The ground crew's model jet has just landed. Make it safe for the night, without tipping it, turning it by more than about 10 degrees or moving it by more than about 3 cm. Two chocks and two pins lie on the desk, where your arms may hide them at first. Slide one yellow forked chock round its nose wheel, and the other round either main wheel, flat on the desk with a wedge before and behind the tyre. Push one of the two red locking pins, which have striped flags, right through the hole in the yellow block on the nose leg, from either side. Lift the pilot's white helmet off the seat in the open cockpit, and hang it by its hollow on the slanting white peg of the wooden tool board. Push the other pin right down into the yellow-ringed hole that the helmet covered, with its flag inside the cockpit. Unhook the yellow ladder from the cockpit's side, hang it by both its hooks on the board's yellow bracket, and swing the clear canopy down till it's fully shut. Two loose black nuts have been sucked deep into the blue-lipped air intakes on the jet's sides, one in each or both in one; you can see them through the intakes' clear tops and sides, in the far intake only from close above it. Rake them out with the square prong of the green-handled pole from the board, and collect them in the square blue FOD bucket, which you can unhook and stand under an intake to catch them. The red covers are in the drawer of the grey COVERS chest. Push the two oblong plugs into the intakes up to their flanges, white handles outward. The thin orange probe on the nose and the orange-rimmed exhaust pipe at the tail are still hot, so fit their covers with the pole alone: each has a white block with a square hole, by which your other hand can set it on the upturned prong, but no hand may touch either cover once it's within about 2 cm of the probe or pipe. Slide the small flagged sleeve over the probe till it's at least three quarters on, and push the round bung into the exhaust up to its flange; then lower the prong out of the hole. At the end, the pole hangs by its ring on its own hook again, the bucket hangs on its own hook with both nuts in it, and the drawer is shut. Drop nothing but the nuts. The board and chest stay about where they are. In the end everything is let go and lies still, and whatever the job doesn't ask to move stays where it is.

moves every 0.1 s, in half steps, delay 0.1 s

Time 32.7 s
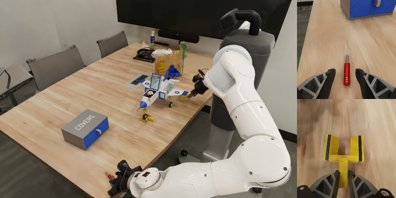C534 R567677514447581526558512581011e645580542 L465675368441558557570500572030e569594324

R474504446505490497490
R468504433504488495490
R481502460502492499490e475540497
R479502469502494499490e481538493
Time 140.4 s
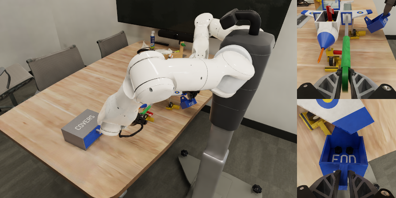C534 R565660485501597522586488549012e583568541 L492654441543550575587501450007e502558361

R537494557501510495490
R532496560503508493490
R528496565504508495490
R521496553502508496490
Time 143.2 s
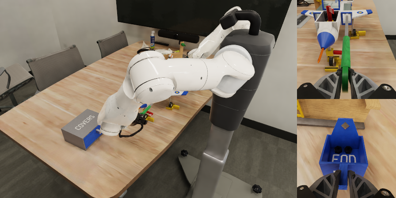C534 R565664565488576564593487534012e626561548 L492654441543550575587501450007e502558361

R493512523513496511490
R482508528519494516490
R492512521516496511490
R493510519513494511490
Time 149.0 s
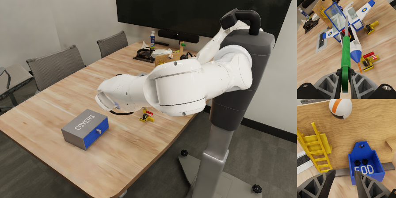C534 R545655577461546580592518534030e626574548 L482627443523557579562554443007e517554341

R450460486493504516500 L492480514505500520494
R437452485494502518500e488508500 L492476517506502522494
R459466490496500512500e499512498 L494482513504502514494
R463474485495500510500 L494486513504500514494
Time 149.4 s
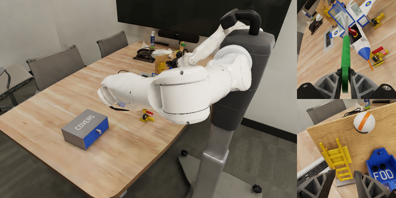C534 R535647575458544579590529531030e623574549 L480624445516557580554563444007e520556338

R453468480491500512500 L490484518505500520494
R439458476490500515500 L492482521506502522494
R457468484495500510500 L497486514504502514494
R461472482494500509500 L495486515504500514494
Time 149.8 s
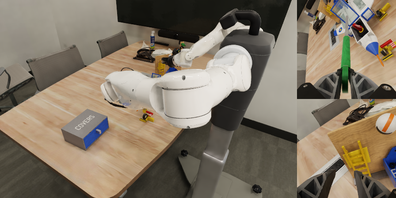C534 R526641570455546577588538529030e619574549 L478621448509557582544572446007e521557337

R452468475490500511500e481512500 L491486520504500521494
R439458469489498513500e476514498 L493484523505500523494
R463478478494500509500 L496488516504500514494
R464480475492500507500 L497490518504502514494
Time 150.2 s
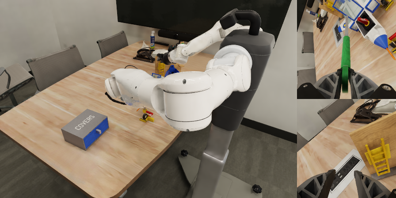C534 R518635566452548574585545526030e615575549 L476619451501556583534578447007e521558337

R456476466488498507500 L492490521504502521494
R446466460488498512500 L493490523505500523494e497502502
R462474476494498509500 L498494515502500515494
R463478471491498505500e479514496 L499494517501500513494
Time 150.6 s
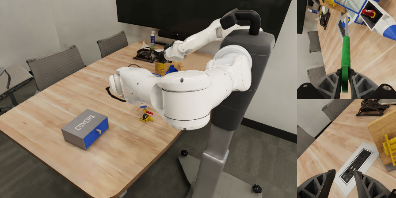C534 R508631558449550570582553523030e608576549 L474617455493553584522583449007e520558337

R457474460488498507500e471516494 L493492523503500520494
R451474450486496508500 L496492524504502521494
R470484469491498505500 L498496515502502515494
R469482468490498503500 L499496517502500515494
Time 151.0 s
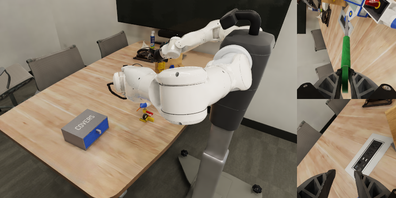C534 R500626550445553564579558520030e603577548 L472616459486551585510586450007e519556339

R461480456486498504500 L495494522503500520494
R453470446486498508500 L497494525502502522494
R470480467490500506500 L497498518502500515494
R472482465489498505500e479510492 L500498519501500513494
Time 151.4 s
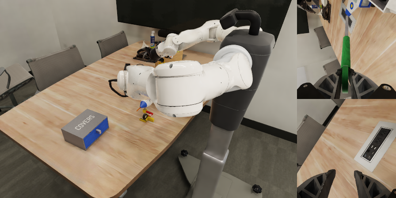C534 R493623541443558558577562515030e596577546 L471615463479547586498587451007e516553342

R466480452484496505500 L495496522501500521494
R461480439481496504500 L497496525502502522494
R474486464489498502500 L500500516501502513494
R474486462488498503500 L499498517502500515494
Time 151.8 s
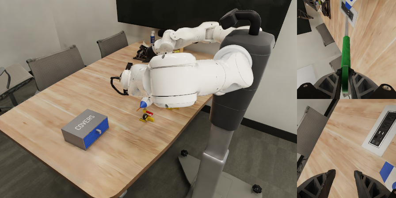C534 R487620532440562551575565509030e590579544 L469614467472543586486587452007e514551346

R471484448482498501500 L495496522502500522494
R465480439480496503500 L498498524502502522494
R475486463488498503500 L499500517501502513494
R476490461485498502500 L499500517499500514494
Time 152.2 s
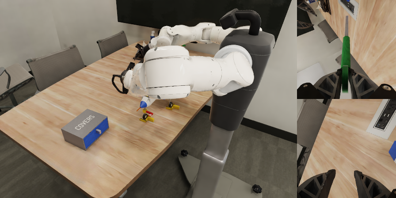C534 R481617522439567543575566503030e584579541 L468613470467538586475584453007e511549350

R471492445477496500500 L493496523500500523494
R468486440475496501500 L498498527500502523494
R471490448475498501500 L497500525501500525494
R475494455475498501500 L493498523501500525494
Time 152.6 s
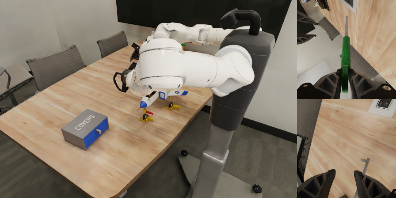C534 R476615511438572531575566495030e579581538 L467613475462534586463580452007e507548356

R480498463478498499500 L495500519501500521494
R487498478486498499500 L497498514501500513494
R487502482486498499500 L499500514501502513494
R487504482483498499500 L496498516501500518494
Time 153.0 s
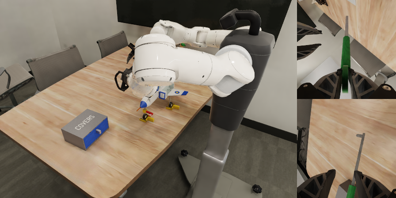C534 R472614503438576519575565486030e575583535 L466613478457527586452574452007e504547362

R488504484483498499500 L495500515499500514494
R489504490487498498500e496500498 L497500514498500513494
R490504492490500499500e497498499 L496498509500500512494
R490502495490500499500 L499500510500500512494
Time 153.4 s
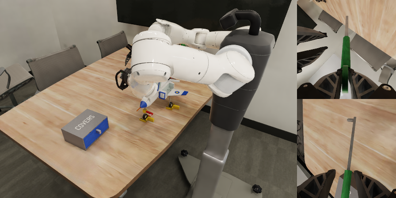C534 R470616499439579507576561479030e574586534 L465613482454521586443567452007e502547368

R490504492487498498500 L496498512499500514494
R491506494487498498500 L497500514499500514494
R493504497493500500500 L497500507500500507494e494510506
Le499510494
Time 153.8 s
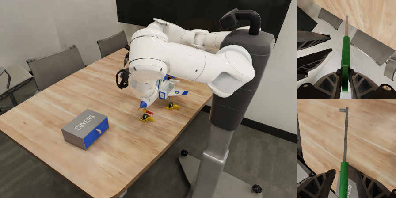C534 R468616498440580501577558475030e574587533 L464613484452517586437561452007e500547372

hold
hold
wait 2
R493510500
R487522498
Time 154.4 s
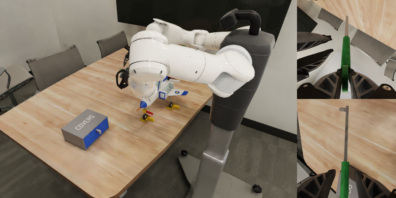C534 R467617498440580500577558474030e574588533 L464613484452517586437561452007e500548372

R486528497497500499500
R487528498
R493516500
R493512500e493518488
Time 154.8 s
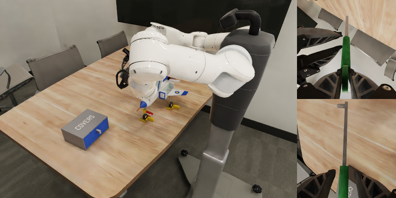C534 R465621497440580499577558473030e572590531 L464613484452517586437561452007e500548372

R490514499e492518486
R491518496
R494508501
R496508500
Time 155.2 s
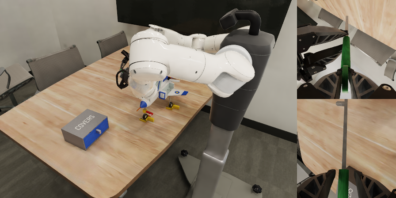C534 R463624497440580499577558473030e571593529 L464613484452517586437561452007e500548372

R493510500
R493512500
R493512500
R496508500502500499470
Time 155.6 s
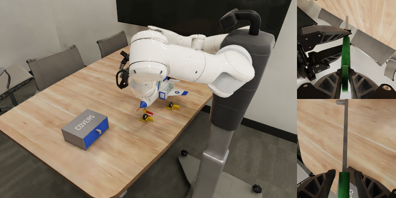C534 R461625497440580499577558473030e571593528 L464613484452517586437561452007e500548372

R500504500502498499470
R502502499500498500484
R500500500500500500488
R500500500500500500488
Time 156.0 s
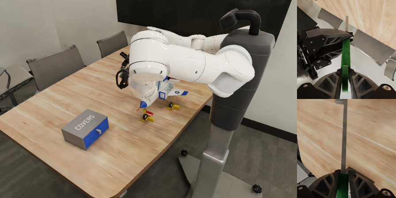C534 R461626497440580499577558474013e570593528 L464613484452517586437561452007e500548372

R501500502500500500488
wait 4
L500500500500500500527
L500500500500500500527
L500500500500500500519
hold
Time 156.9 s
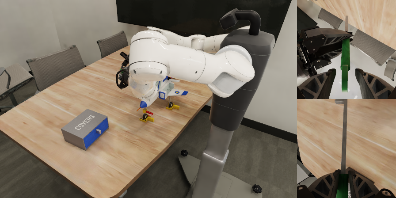C534 R461626498440580499577558473013e571593528 L464613484452517586437561452031e500548371

hold
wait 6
L511496479
L523492458
L520498441505496492500
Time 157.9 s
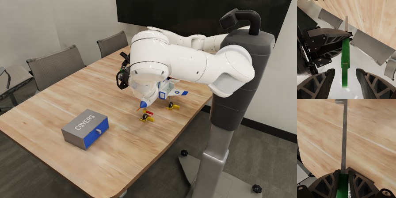C534 R461626498440580499577558473013e571593528 L466612481452517586437561452032e501548369

L513504433508492486500
L508506460505494490500
L504508460508492486500e522530447
L497512441513488478500e534544425
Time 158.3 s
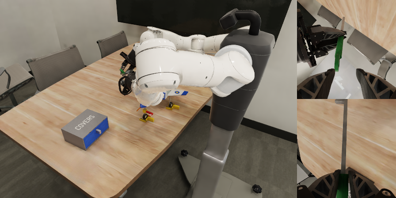C534 R461626498440580499577558473013e571594528 L468613470449517584444568453032e506550357

L497516448509488480500
R508502490504498507490 L497512453510488482500
R516506481507496515490 L494516440512486477500
R516510483505496511490 L495514456508488483500
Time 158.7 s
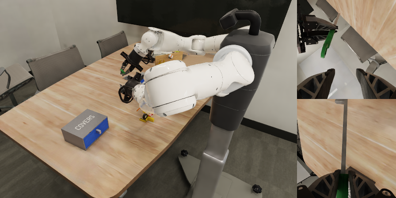C534 R462626496437577500575561475013e572595529 L467616458444519581459579454032e513558344

R532506476503488512490 L492510463510488485500
R549498465503482520490 L489516451513484478500
R542502470502484515490e551542511 L492514463510488482500
R545498470501484513490e549538508 L493506474511490487500
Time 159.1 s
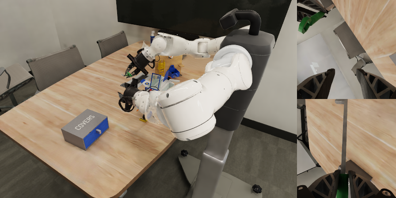C534 R469626491429570496569570484013e581600532 L465620448439521576476587457032e521564336

R556490466498480515490 L489512467511486484500
R554490470498480513490 L489514467510486485500
R554490470497480514490 L489512470510486485500
R560488468496478516490 L486514469510486482500
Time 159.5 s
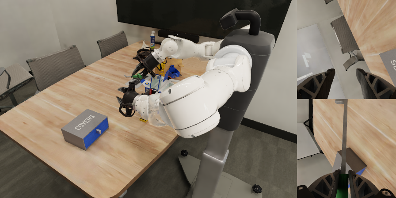C534 R479625484423562485563577493013e593606535 L463622442434522572490592462032e522561335

R554492474497480511490 L489514474508488483500
R555490476497478511490 L487516475510486482500
R561486473495476515490e574512506 L484518474514482480500
R549494480496482509490e558512500 L486514481511486487500
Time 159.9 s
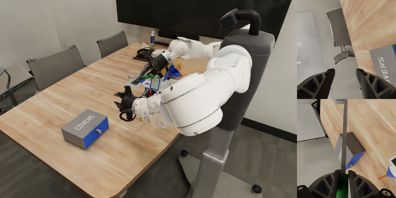C534 R491622478421553470556583501013e606607538 L460626436430527566508595470032e523560335

R551494481495480510490 L487514482510486485500
R561488477493472516490 L482520478513482478500
R544496487496482509490 L487514487511488487500
R540496490496482509490 L487516487511486487500
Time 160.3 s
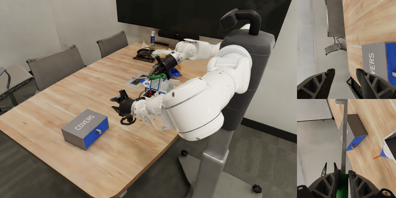C534 R501620474423545456547588506013e618607539 L457629432427531561522595479032e524562334

R553490479492472514490e557490498 L482522483514480477500
R557496486492470514490e556490496 L481524484516478476500
R554496486490470515490 L480524486517478478500
R549500492490472515490 L481526488517478478500
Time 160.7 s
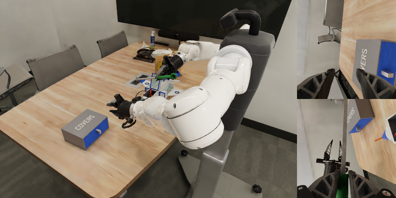C534 R513618469430533437535593511013e629604539 L454634428423536553539592494032e525568333

R545502496490472515490 L482526490516478476500
R541504498489470513490 L483526492516478476500
R537504499489470513490 L483526492517478478500
R531504500489472513490 L486528492519476477500
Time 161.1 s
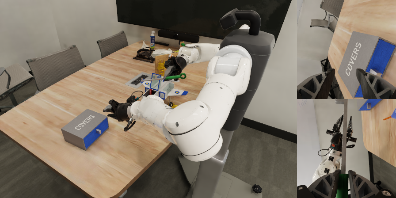C534 R523617467444520419521597510013e633602539 L450640426422544545554583513032e526578332

R528502500489472513490 L485526495519476477500
R522502501491476512490 L486526497517478478500
R516502504493482511490 L488526496517478478500
R514502503492482510490 L489526497519478477500
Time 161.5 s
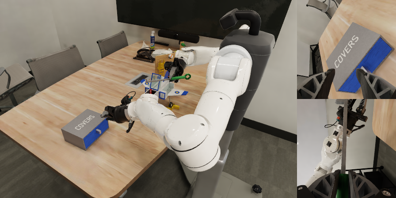C534 R529617466461509409509599506013e630605538 L448646425423552538564569534032e528589333

R514502501492480510490 L489526497517478478500
R514504501494482509490 L490526499517476478500
R514506503497484507490 L490526499519476477500
R507504503499490503490 L488524500520478479500e500534519
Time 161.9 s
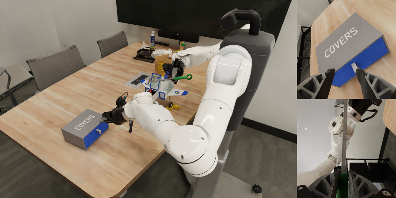C534 R532617465472501404501600501013e625601541 L447652425427559533567554551032e529598336

R500504504 L487524498518476480500e498530520
L491524501518478480500
Re492478510 L494524501519478477500
Re490474511 L488522500519476477500
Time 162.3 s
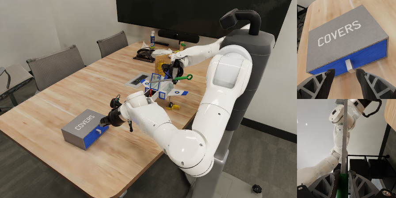C534 R533617465476500403500600500013e622598543 L445658425433568530564531570032e530606341

R499502503 L489518502516480481500
L493512500510488489500e490500506
L493508500511488491500e487490501
L493510500512486488500
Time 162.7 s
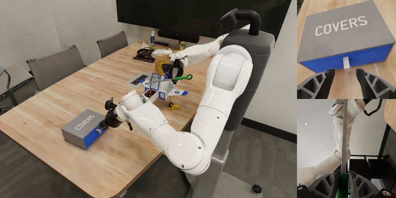C534 R533617466476501403500600500013e621595545 L444661426438572530557516581032e530612344

Re489474509 L492512502511486487500
Re487472510 L494508501506492491500
L494508501509492492500e488492500
L495510503512488488500e486490504
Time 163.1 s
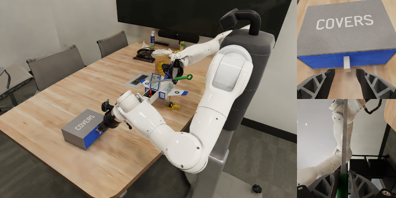C534 R533617466476500403500600500014e620592546 L443663427441575530551505586032e529613347

L493506497505492492500
hold
hold
hold
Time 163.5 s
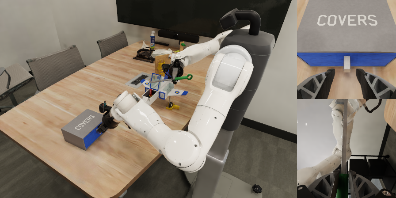C534 R533617466476500403500600500014e620592546 L442664426443577530547500588032e528612347

hold
hold
hold
L494510506
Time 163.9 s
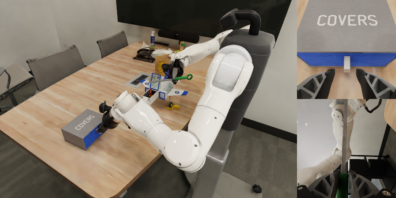C534 R533617466476500403500600500014e620592546 L442664426443577530547500588032e527612347

L486520508
L484522508
L485518507
L487514506e487492506
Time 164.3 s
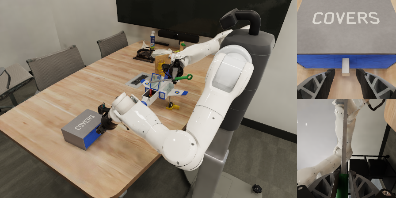C534 R533617466476500403500600500014e620592546 L440668428444577531548500588032e526614349

L492508502e487488498
L493504500
L492508502
L490510503
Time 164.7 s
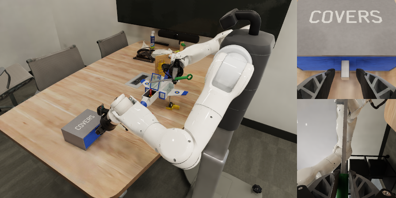C534 R533617466476500403500600500014e620592546 L438670429444577531547500588032e525613350

L490510503
L491508505
L495504503499498503468
L497500499499498503468e495492496
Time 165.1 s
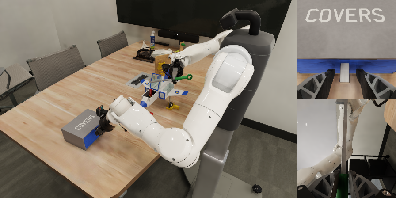C534 R533617466476500403500600500014e620592546 L437672430444577531547500588032e524614352

L499498498500500500482e494490494
L500498500500500500489
L500498500500500500489
L500498500500500500489
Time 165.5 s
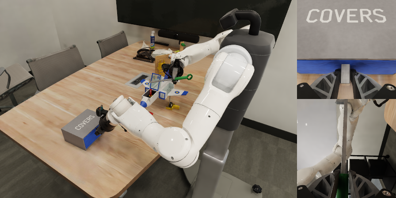C534 R533617466476500403500600500014e620592546 L437672430443577530547500588012e523613352

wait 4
L503500498
L507500496
L509500495
L509500495
L510500494
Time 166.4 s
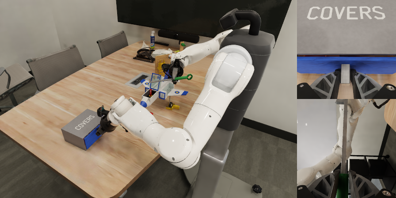C534 R533617466476500403500600500014e620591546 L438672429443577530547500588012e524612350

L510500494
L522500489
L532500483
L537500480
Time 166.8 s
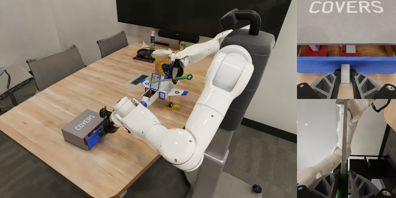C534 R533617466476500403500600500014e620591546 L442672427443577530547500588012e526611347

L537500480
L537500480
L539500479
L539500479
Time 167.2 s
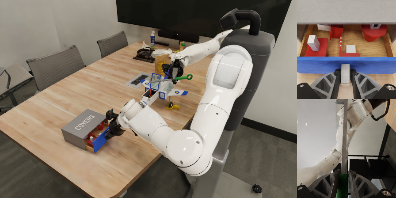C534 R533617466476500403500600500014e620591546 L449672423443577530547500588012e529607341

L539500479
L539500479
L537500480
L537500480
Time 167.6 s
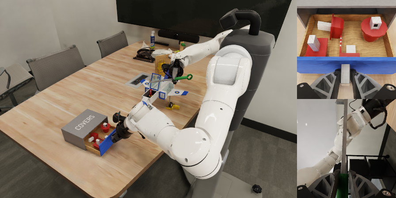C534 R533617466476500403500600500014e620591546 L458672418443577530547500588012e532599335

L539500479
L522500487500500500520
L505500497500500500520
L499500498500500500515
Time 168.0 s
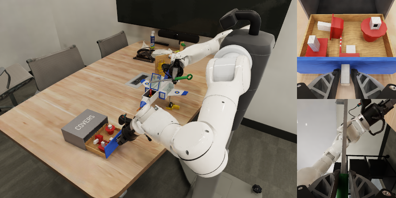C534 R533617466476500403500600500014e620591546 L464672415443577530547500588022e532591332

hold
hold
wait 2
L509480495
L517458490
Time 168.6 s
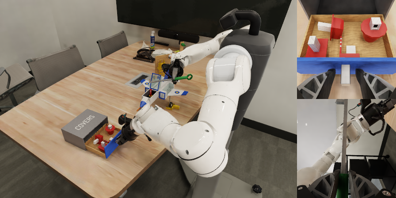C534 R533617466476500403500600500014e620591546 L465671415443577530547500588031e531588332

L519448493
L524452493
L517474497
L505494497
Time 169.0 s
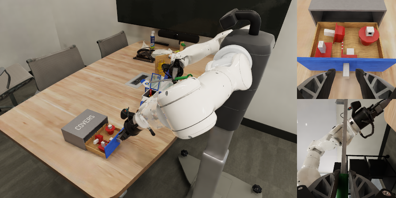C534 R533617466476500403500600500014e620591546 L468662413443576530547500588031e521563336

hold
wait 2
R500512488508500505490 L502500503506500506500
R503522477515500510490 L503500505511498510500
R507534461523500514490 L504502507516498514500
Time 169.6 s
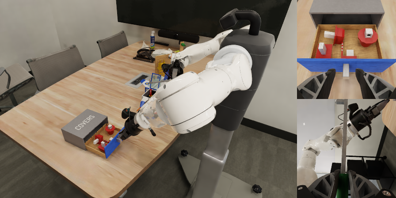C534 R533618465475502403499600503014e620591546 L468661413441575532547499588031e520560337

R508544451529500517490 L497498511519498519500
R511544449531498516490 L487500517516498518500
R510542452531498516490e492496502 L471496525513498518500
R508538460529498517490e489494502 L464496533508498514500
